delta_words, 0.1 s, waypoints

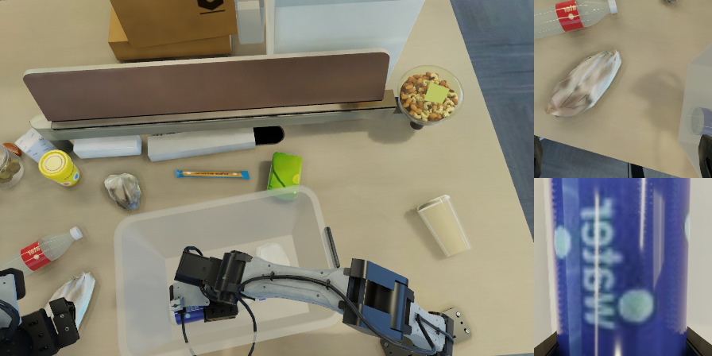R -125 921 82, -30 93 -19, -20 14 97, 54. L -362 649 34, -17 89 43, 94 1 35, 98. Camera 951, 0 92 39, 100 0 0

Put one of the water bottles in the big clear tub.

R right 1 down 1 away 2 cw 1 tipright 1 open 33 L right 0
